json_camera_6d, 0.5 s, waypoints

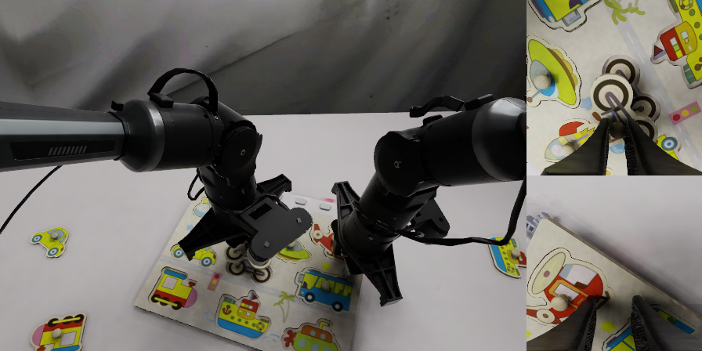R 120 120 511, -11 58 81, 25 80 -55, 25. L -25 96 513, 8 65 75, -79 51 -35, 11. Camera 477, -3 -74 -67
{"right": {"position": [0.120, 0.120, 0.511], "rotation": [0.962, -0.139, 0.233, 0.248, 0.801, -0.545], "gripper": 0.025}, "left": {"position": [-0.025, 0.096, 0.513], "rotation": [0.611, 0.564, -0.556, -0.787, 0.505, -0.353], "gripper": 0.011}}

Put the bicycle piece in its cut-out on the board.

{"right": {"position": [0.119, 0.121, 0.513], "rotation": [0.963, -0.129, 0.235, 0.241, 0.805, -0.543], "gripper": 0.026}, "left": {"position": [-0.024, 0.106, 0.517], "rotation": [0.613, 0.559, -0.558, -0.786, 0.499, -0.364], "gripper": 0.000}}
